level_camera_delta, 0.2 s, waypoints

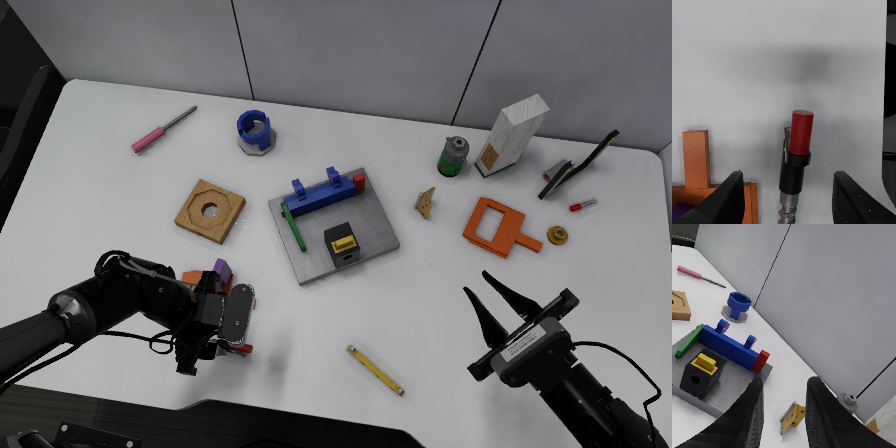R 176 603 165, -52 20 83, 73 -40 55, 21. L -172 782 143, 25 96 -9, -14 -6 -99, 46. Camera 870, 0 92 38, 100 0 0

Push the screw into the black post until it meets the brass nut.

R500500500500499500499 L487516497505507503501
